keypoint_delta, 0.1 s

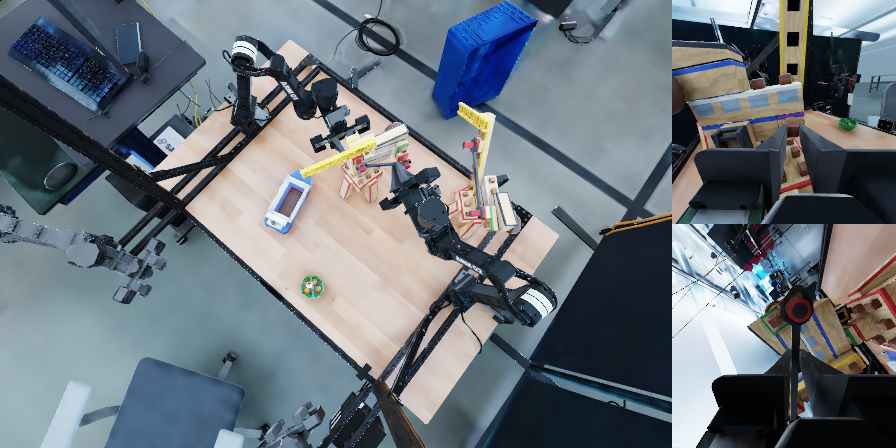R 163 858 376, -39 1 92, -53 82 -23, 8. L 39 917 440, 38 -2 -92, -92 11 -38, 13. Camera 1109, 0 97 24, 100 0 0

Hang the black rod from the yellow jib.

R499500503496507498504494502 L500500500512498505488501495
